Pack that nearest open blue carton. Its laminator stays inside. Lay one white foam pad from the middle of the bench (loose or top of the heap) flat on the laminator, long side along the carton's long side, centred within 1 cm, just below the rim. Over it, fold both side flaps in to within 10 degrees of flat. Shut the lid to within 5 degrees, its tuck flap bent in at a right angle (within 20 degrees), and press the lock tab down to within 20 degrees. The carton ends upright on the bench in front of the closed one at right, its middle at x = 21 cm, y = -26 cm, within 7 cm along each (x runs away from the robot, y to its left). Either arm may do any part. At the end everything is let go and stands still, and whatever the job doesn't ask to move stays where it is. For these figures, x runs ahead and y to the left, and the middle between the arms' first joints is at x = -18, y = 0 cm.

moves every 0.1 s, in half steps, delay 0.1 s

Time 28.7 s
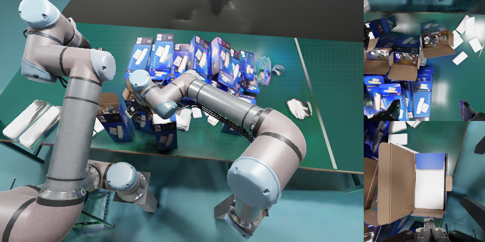C560 R462704377497599517517517403000 L415637398500589545400497507087

R484506495
R494506498
R498504500
hold
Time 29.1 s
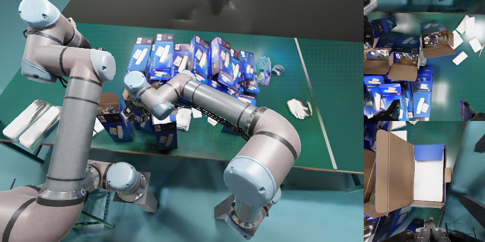C560 R459705376497599517517517403000 L415637398500589545400497507087

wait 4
R502506500
R502512500
R500522500
R500530500
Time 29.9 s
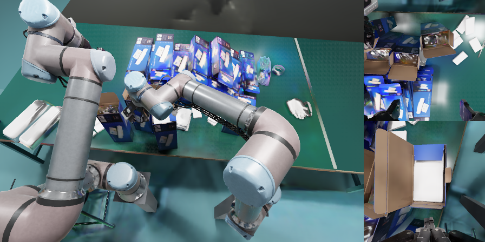C560 R460706376497599517517517403000 L415637398500589545400497507087

R500536500500502500500
R500542500
R508534501
R514528501
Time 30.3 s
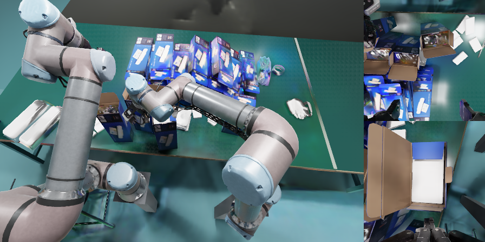C560 R460710376497599517517517403000 L415637398500589545400497507087

R524520504
R530514504
R534512506
R536512505
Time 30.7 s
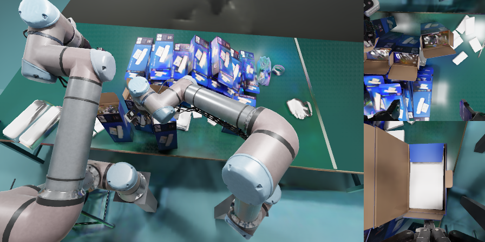C560 R463713377498599516516517403000 L415637398500589546400497507087

R534518504
R530524504
R524524502
R518522503
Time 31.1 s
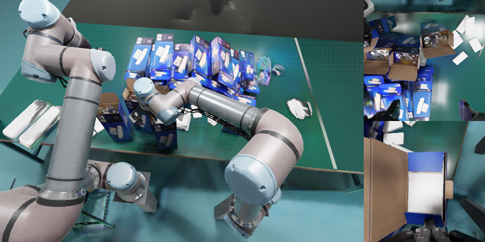C560 R467715377498599516516517403000 L415637398500589546400497507087

R512510501
R506498502502500502500
R506460504506500502517
R509424507508500501517
